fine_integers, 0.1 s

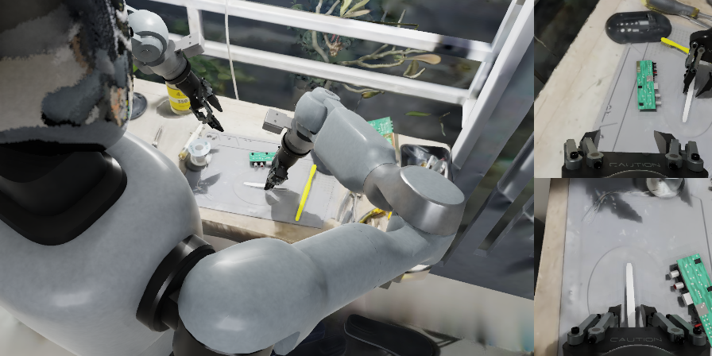R 461 63 18, -13 32 -94, 93 37 0, 25. L 493 230 123, 30 -36 -88, -76 -65 0, 68. Camera -116 -326 984, 49 33 -80, 57 -82 1
46127,6255,1841,-15921,-23492,-2839,2490,49286,22958,12343,26034,-11963,6419,6778

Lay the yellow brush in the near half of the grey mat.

46016,6196,1772,-15915,-23484,-2823,3194,49272,22975,12337,26033,-11964,6427,6786
